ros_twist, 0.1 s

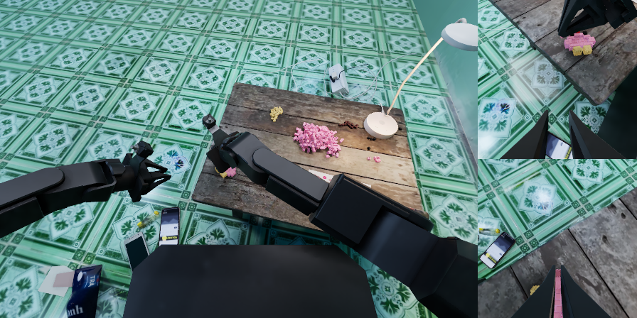R 539 87 39, 43 41 -81, 68 -73 0, 5. L 460 223 64, 42 -62 -67, -82 -57 0, 22. Base. Camera 217 24 570, 50 1 -87, 0 -100 0

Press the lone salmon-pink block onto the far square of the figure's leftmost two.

right_twist: {linear: {x: 0.000, y: -0.006, z: -0.008}, angular: {x: 0.00, y: 0.00, z: 0.00}}
right_gripper: {position: 0.002}
left_twist: {linear: {x: 0.000, y: 0.000, z: 0.000}, angular: {x: 0.00, y: 0.00, z: 0.00}}
left_gripper: {position: 0.022}
cmd_vel: {linear: {x: 0.000, y: 0.000}, angular: {z: 0.00}}
